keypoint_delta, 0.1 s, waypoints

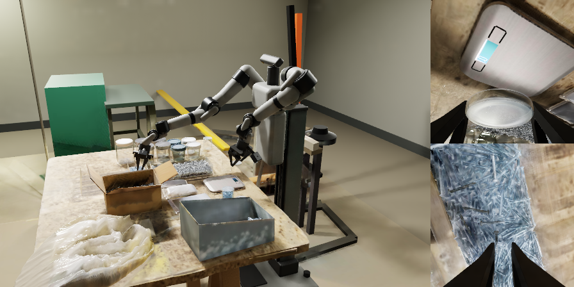R -379 786 1760, -22 92 -31, -97 -25 -6, 15. L 99 708 1680, -26 94 22, -65 0 -76, 55. Camera 831, 0 34 94, 100 0 0

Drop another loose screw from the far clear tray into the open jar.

R502503498500500499500500499 L499500499506500510494499494
